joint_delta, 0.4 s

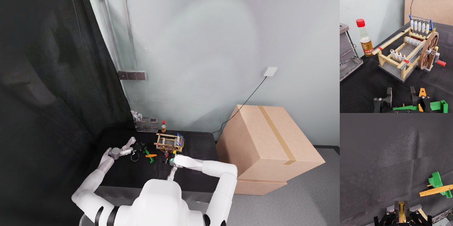R joints 86 31 -110 -101 -29 -4 43, 424 2 74, 29 38 -88, -1 92 39, 10. L joints -37 56 48 -76 -48 4 -41, 537 216 130, 54 -75 -38, -81 -59 0, 35. Camera -54 -29 1213, 69 3 -73, 7 -100 3

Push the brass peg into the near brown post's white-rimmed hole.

R347561505388376894355490 L500500500500500500500501
